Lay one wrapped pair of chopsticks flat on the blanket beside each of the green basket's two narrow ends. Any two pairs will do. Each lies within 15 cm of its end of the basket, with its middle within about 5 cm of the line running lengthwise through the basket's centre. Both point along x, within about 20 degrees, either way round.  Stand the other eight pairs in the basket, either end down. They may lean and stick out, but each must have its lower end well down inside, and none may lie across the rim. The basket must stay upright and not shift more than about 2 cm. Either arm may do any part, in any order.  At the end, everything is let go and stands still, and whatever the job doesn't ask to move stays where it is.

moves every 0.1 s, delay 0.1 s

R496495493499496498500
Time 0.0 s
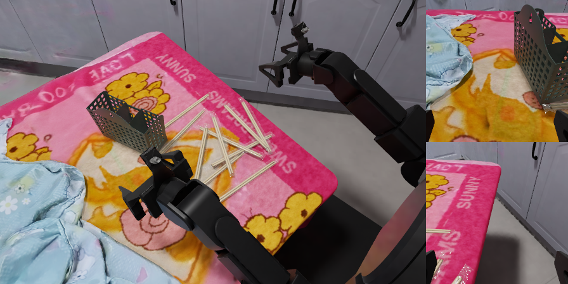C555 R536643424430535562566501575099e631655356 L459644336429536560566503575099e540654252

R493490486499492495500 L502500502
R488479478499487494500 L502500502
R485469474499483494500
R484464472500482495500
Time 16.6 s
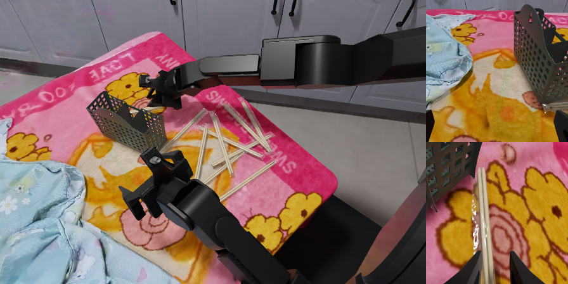C555 R451672412425565514489468594023e558613397 L459644336429536560566503575099e540654252

R510503496490508506495
R508503499489512507495
R508507496491507505494
R510513494491506504492
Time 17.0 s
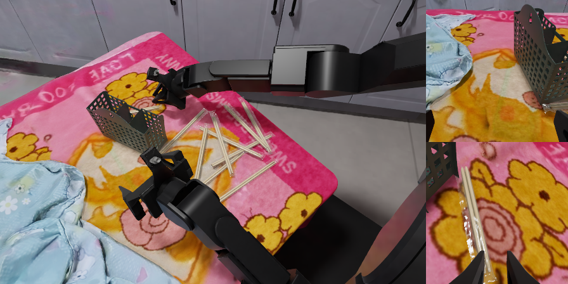C555 R454672413423561517503477597018e565620397 L459644336429536560566503575099e540654252

R509510499490510505492
R509509498491509504500
R510511497491508504500
R510509499490510505500
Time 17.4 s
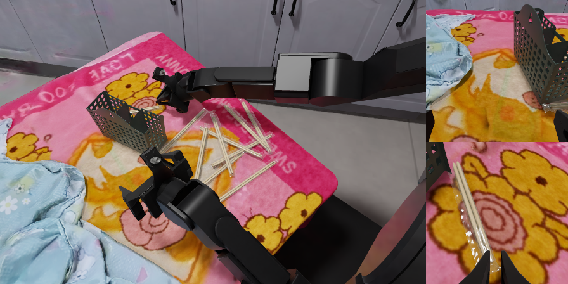C555 R456674414421558520514485598009e568625395 L459644336429536560566503575099e540654252

R509509498491508504500
R507509495493505503500
R504506495495503502500
R503504494496501501500
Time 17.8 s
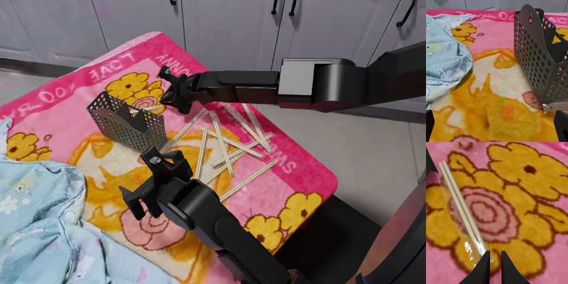C555 R458675415421557524523492597009e570628394 L459644336429536560566503575099e540654252

R503504494497501501500
R503504495497501501500
R504506495497501500500
R504506496
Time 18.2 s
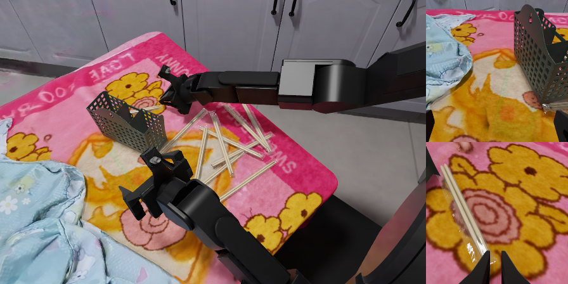C555 R458675415421556523524494597009e570628393 L459644336429536560566503575099e540654252

R502503498
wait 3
R499501499
R499504499
R497506497500500500495
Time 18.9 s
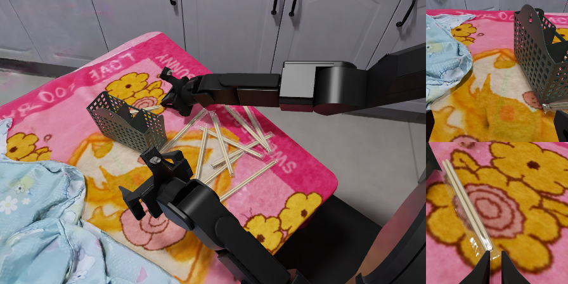C555 R459676414420556523524495597009e571629392 L459644336429536560566503575099e540654252

R496509496500500499495
R493508498500500498495
R490504500
R487501501
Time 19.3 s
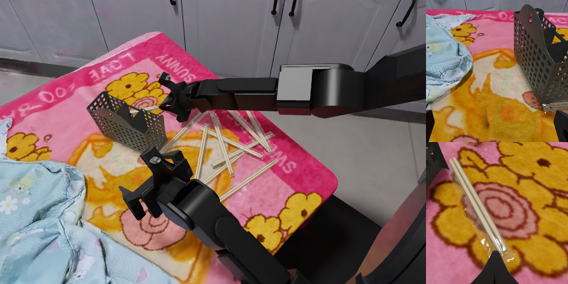C555 R457679411420555522525497597000e568629391 L459644336429536560566503575099e540654252

R487501500
R487501500501500498506
R487500501
R488501501
